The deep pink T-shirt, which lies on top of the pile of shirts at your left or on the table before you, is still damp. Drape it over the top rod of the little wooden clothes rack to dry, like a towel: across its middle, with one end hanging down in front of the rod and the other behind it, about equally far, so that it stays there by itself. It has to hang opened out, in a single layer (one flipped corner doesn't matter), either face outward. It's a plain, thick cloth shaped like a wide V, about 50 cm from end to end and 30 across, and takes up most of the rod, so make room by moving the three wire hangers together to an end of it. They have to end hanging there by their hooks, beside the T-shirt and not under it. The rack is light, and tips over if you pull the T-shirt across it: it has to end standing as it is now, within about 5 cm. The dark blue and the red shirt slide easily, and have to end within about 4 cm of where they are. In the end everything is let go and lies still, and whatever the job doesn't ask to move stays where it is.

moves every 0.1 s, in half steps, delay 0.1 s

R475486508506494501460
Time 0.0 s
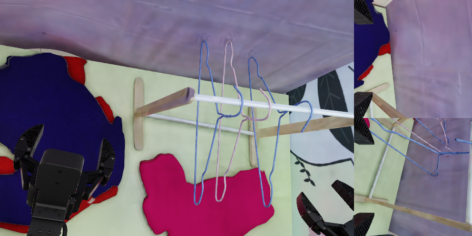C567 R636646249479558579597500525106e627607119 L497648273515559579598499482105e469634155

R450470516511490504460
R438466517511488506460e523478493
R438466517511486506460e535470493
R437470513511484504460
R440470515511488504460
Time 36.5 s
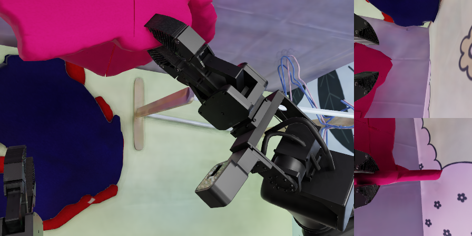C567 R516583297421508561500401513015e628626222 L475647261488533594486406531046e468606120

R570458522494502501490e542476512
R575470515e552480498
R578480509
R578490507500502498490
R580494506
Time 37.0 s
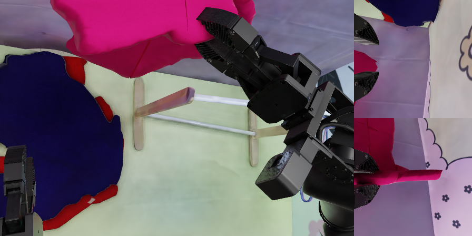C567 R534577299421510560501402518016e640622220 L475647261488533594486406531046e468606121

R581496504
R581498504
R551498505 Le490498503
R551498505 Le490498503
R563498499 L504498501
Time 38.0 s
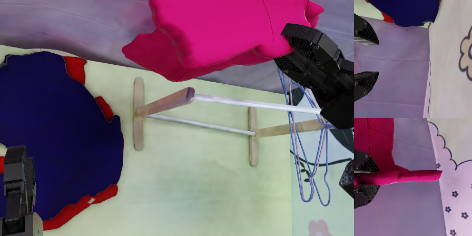C567 R564575298421510560500402517016e659617204 L475647261488533593486406531046e467606121

R579504488
R579504484
R578504482
R551504492
R549504491
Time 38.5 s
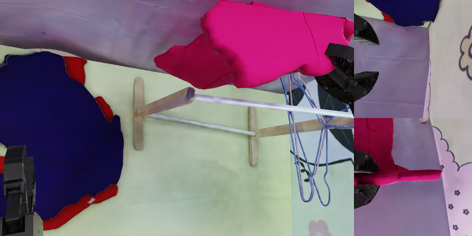C567 R579575294421510560501401517016e665615193 L475647261488533594486406531046e467606121

R560502479
R576502481
R566506466
R553508450
R529506461
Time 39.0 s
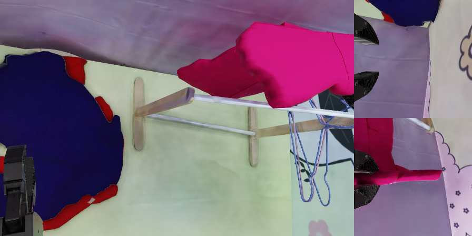C567 R594577286421511560500402518016e665616181 L475647261488533594486406531046e467606121

R512506458
R503508437
R500508445
R503514449504498501490
R503520437508496501490
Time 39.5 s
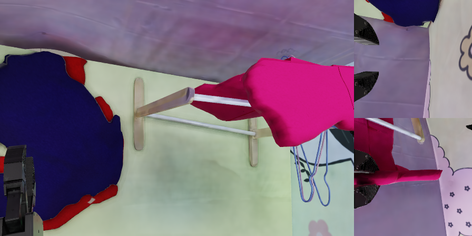C567 R595579273421509560500401516015e660621169 L475647261488533594486406531046e467606121

R503518451506498499490
R503522451508498499490
R503528441512496500490
R505524455508496501490
R506532461510498501490e468506458
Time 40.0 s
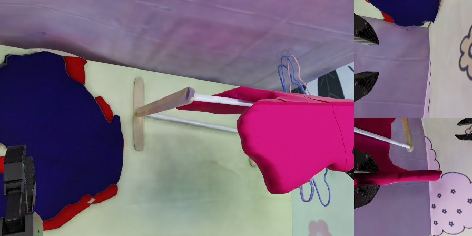C567 R595584260419505558500400508016e650626157 L475647261488533594486406531046e467606121

R505542453514496500490
R507538463508498503490
R508542471512500502490
R503554467518498501490
R505544477512500502490
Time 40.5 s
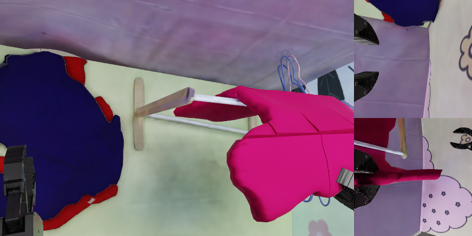C567 R596593251417498556500400495016e641628150 L475647261488533594486406531046e467606121

R504544483514500502490
R503558479522500501490e449524512
R504546487517502504490e463516510
R505548495519502503490
R506562497527500502490
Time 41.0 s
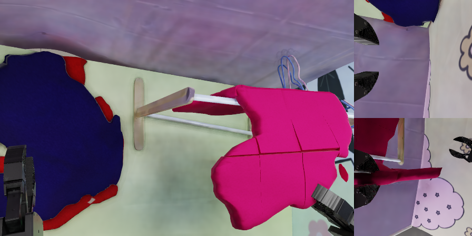C567 R595606245417488554501402480016e629633150 L475647261488533594486406531046e467606121

R508548501521502503490
R510558497524500500490e497492478
R510570497528500498490e485494478
R510570499530500500490e490490471
R511552494524500500490e503484467
